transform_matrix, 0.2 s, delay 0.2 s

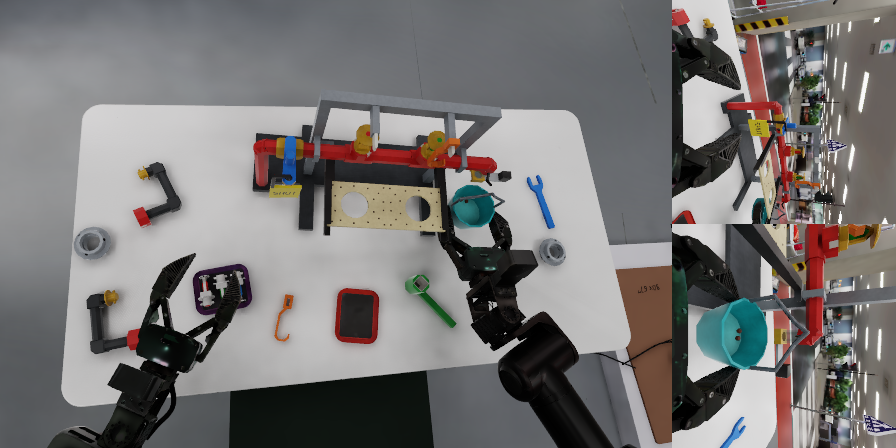R 535 -229 83, 96 -7 -28, -7 -100 0, 84. L 419 268 180, 90 -43 -10, -44 -90 -1, 65. Camera 306 191 850, 24 -17 -95, -7 -98 16
right matrix: 0.279 -0.075 0.957 0.535 -0.021 -0.997 -0.072 -0.229 0.960 0.000 -0.280 0.083; gripper: 0.084
left matrix: 0.092 -0.435 0.896 0.419 -0.051 -0.900 -0.432 0.268 0.994 -0.006 -0.105 0.180; gripper: 0.065

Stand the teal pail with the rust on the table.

right matrix: 0.273 -0.081 0.959 0.535 -0.019 -0.997 -0.079 -0.232 0.962 0.004 -0.274 0.085; gripper: 0.057
left matrix: 0.091 -0.436 0.895 0.419 -0.052 -0.900 -0.433 0.268 0.994 -0.007 -0.105 0.180
